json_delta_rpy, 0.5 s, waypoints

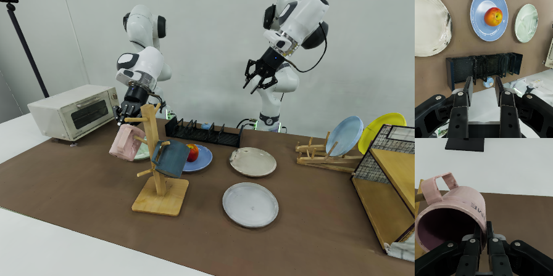R 717 -110 220, 79 -1 -61, 2 -100 5, 9. L 408 272 309, 3 -54 -84, 4 -84 54, 34. Camera 1190 318 529, -83 -23 -51, -27 96 0

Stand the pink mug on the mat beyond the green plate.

{"right": {"position": {"x": -1.8, "y": -2.8, "z": 5.0}, "rotation": {"roll": -0.2, "pitch": 0.6, "yaw": 0.6}, "grip": 0.00}, "left": {"position": {"x": 0.0, "y": 0.1, "z": 0.1}, "rotation": {"roll": -0.1, "pitch": 0.1, "yaw": -0.1}}}
